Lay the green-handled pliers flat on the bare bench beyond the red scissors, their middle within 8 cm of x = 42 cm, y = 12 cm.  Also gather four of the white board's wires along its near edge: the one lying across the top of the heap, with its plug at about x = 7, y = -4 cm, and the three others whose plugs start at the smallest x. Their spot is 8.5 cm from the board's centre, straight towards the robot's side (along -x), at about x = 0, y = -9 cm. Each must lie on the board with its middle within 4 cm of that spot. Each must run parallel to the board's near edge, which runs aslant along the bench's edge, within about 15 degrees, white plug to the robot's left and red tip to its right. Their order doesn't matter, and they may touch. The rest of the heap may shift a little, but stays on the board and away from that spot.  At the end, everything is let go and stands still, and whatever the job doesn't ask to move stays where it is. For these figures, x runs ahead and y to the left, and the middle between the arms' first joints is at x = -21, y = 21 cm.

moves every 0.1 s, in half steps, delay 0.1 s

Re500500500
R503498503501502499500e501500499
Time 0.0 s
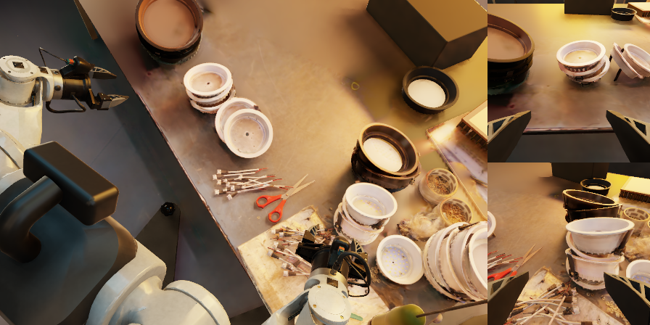C562 R552715320529557577593502463080e472703229 L416713424572557539549499413080e373705326

R508496506501502496500e503500497
R510494510503502494500e504498496
R514490514504504493500e504498496
R517488517506506492500e506498494
R520486517507508490500e506496494
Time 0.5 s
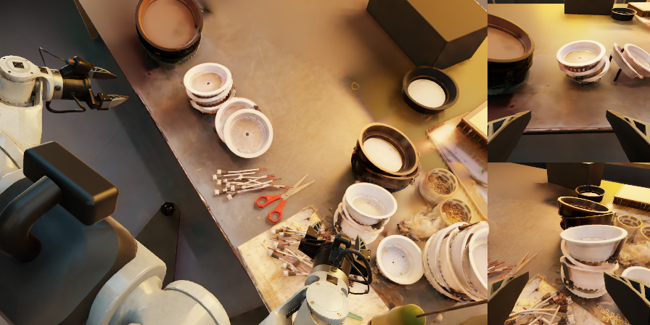C562 R555713322535553578592499460080e473703228 L416713424572557539549499413080e373705326

R521486516509508489500e507496493
R522486517510510490500e509496492
R524486516509512492500e510496490
R524484516510514493500e511496492
R524482513513516493500e510494490
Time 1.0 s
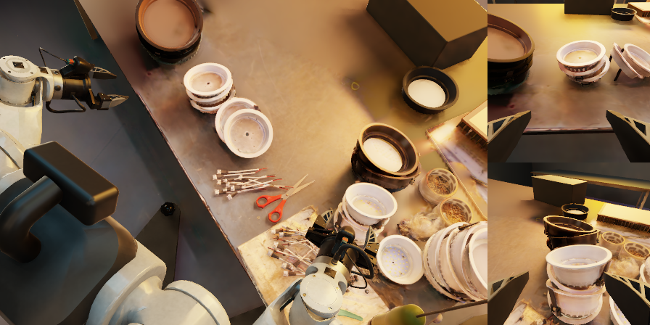C562 R562708326547542578587495450080e475702227 L416713424572557539549499413080e373705326

R525484509511520494500e511494489
R524490505511522497500e511494489
R523492500513522499500e511494489
R523500495513524502500e511494489
R521506488510526504500e511494489
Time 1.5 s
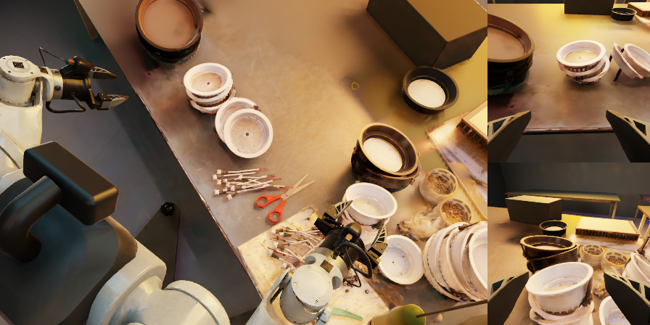C562 R569704327564531571574500433080e478701224 L416713424572557539549499413080e373705326

R519514482510528507500e513492490
R516522476508530509500e513492487
R510534468505530514500e513492487
R506540463503530517500e513492490
R499546459500532517500e513492490
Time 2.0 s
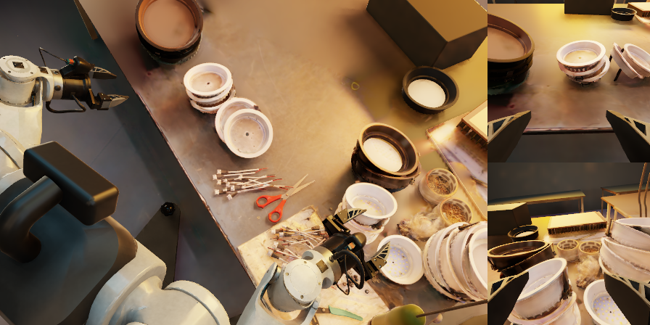C562 R574709321579532553552512416080e480699222 L416713424572557539549499413080e373705326

R494554456498532518500e513492490
R487560452497530520500e511492489
R481562449495530521500e510492490
R474564444491528523500e510492490
R468562444490526521500e510492490
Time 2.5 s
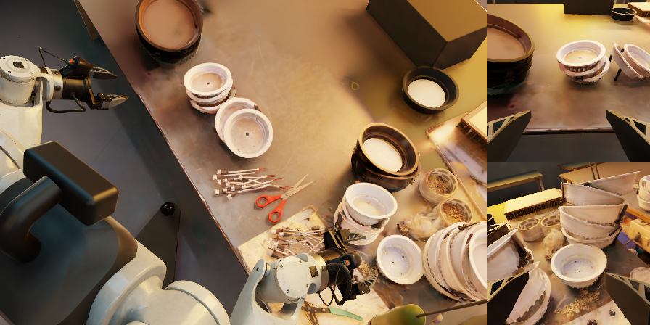C562 R571723308583548528522517404080e483697220 L416713424572557539549499413080e373705326

R464558446488526522500e510494493
R461556449488524522500e510494493
R462548453488520520500e509494494
R461542454488518517500e507494493
R462538456487516515500e506494494
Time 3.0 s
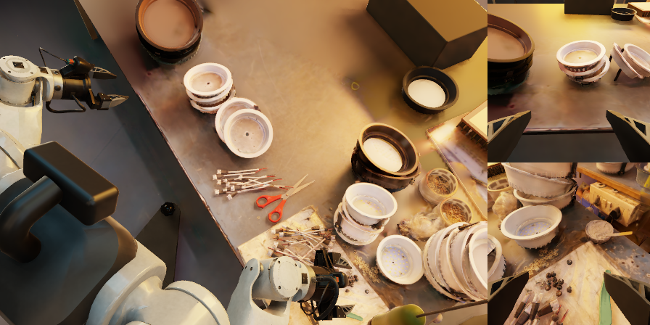C562 R560738293575566502496508400080e485696218 L416713424572557539549499413080e373705326

R467532463488512514500e506496494
R472524471491510511500e504496496
R479516479493508507500e503496497
R487510487496504504500e503498497
R496504496e501498499
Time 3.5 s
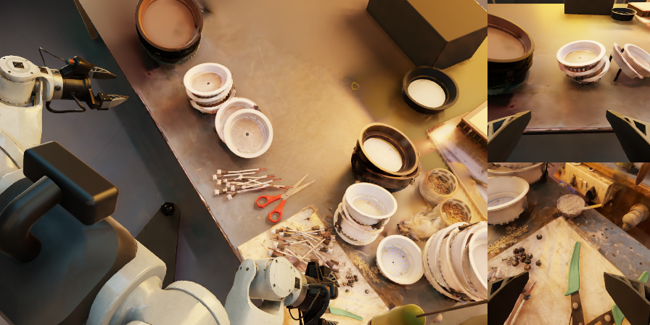C562 R554743286569572492487501401080e486695218 L416713424572557539549499413080e373705326

hold
hold
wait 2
R506512494500502500475
R511522489500502500475
R514540486500504500463e472512511
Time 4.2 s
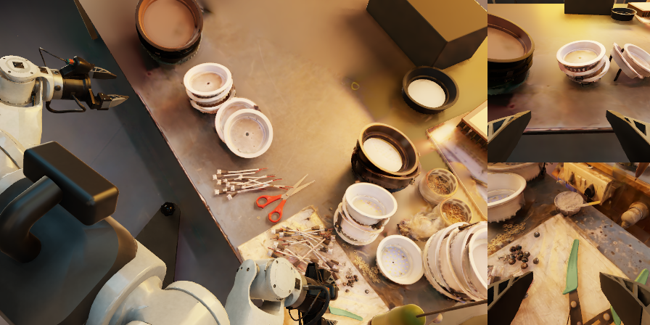C562 R555745286569572491487500401064e486696218 L416713424572557539549499413080e373705326

R513554487500504500475e464518518
R502548493500504503486
R500528497
R503508503500500500466
R500504503500500500466e486508508
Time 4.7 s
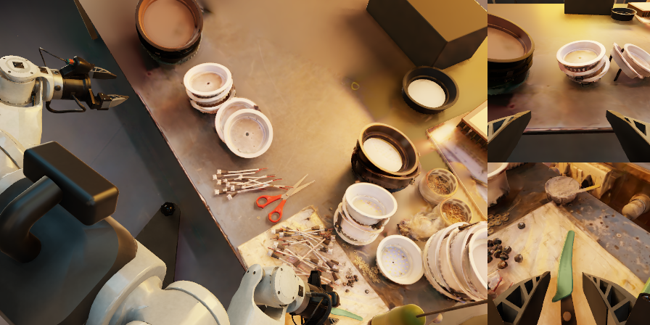C562 R557754283569572489485500401027e482697220 L416713424572557539549499413080e373705326

R497502503500500500479e484506507
R497504503501502501481
R499502501501500501481
R499502501501500501481
R497488500
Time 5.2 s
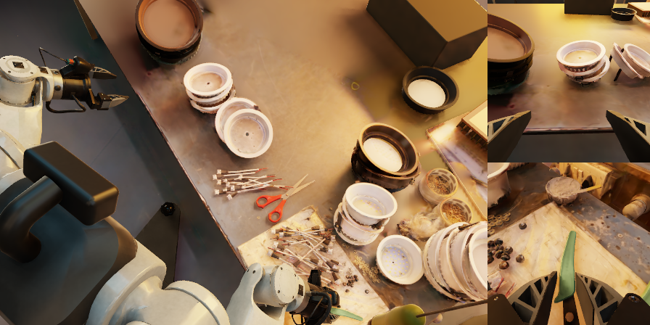C562 R557754284569572489485500401019e480698221 L416713424572557539549499413080e373705326

R497472500
R503460500
R504458501e469510514
R503474500e469510514
R496494501
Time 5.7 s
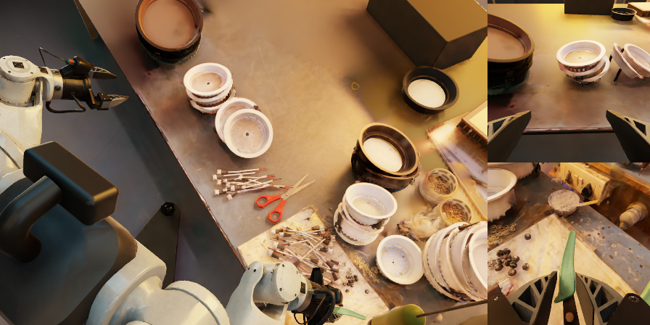C562 R557747284569572489486499401019e479698221 L416713424572557539549499413080e373705326

hold
hold
hold
hold
hold
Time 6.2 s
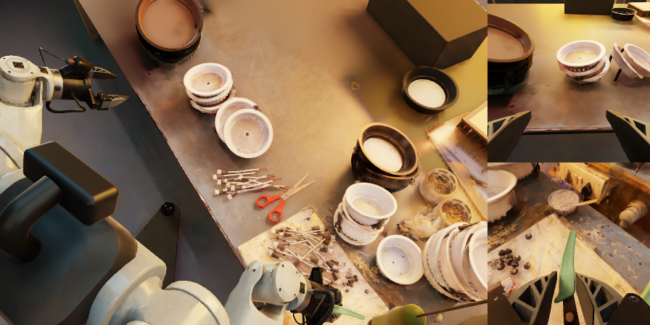C562 R557747284568572490485500401019e476699223 L416713424572557539549499413080e373705326

hold
R498490513
R494482525
R482466565501490499490e482528551
R472454592501482499490e475534566
R450464618504466501490
R443472628504450501490
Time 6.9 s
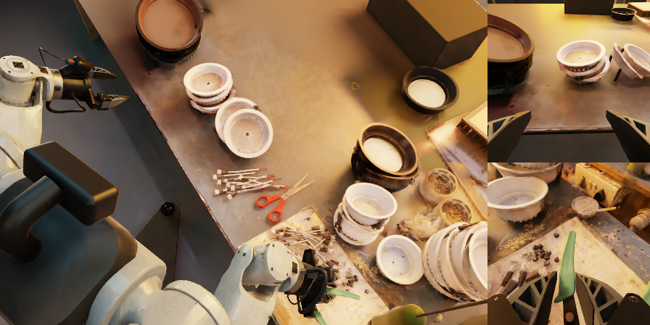C562 R551740300569572498498499400019e475704230 L416713424572557539549499413080e373705326

R436484626503438500490e506504509
R436488621501434499490e513502504
R436496621500436500490
R449494625499436499490
R470496633500438497490
